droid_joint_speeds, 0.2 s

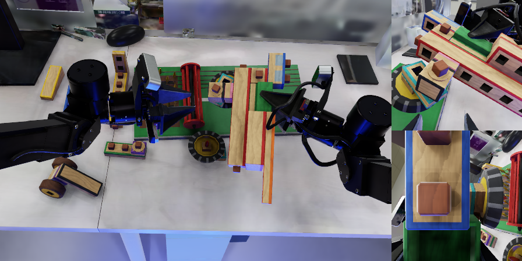R joints 3 102 52 53 -60 66, 423 -123 201, 44 90 1, 38 -18 -91, 52. L joints -17 106 61 40 57 3, 411 27 191, 27 -96 -7, -96 -27 6, 34. Camera -10 8 700, 57 0 -82, 7 -100 5

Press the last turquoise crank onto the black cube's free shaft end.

[-0.36, -0.63, 0.26, -1.89, 0.51, -1.20, 0.87, -0.25, -0.23, 0.25, -1.21, -0.73, -0.44, 0.61]
